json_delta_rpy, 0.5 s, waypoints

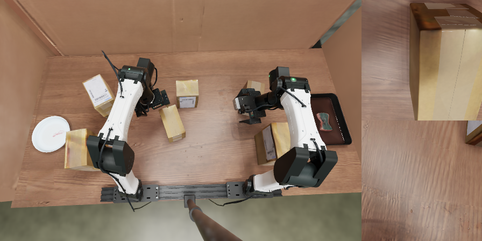R 315 -202 192, 9 53 -84, 97 14 19, 93. L 335 145 179, -6 -20 -98, 33 -93 17, 94. Camera 34 43 908, 32 0 -95, -3 -100 -1

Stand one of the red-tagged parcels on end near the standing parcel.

{"right": {"position": {"x": -1.3, "y": 5.4, "z": -6.6}, "rotation": {"roll": -0.9, "pitch": 1.0, "yaw": 1.0}, "grip": 1.00}, "left": {"position": {"x": -1.7, "y": -29.8, "z": -22.7}, "rotation": {"roll": -4.0, "pitch": 7.5, "yaw": 0.6}}}
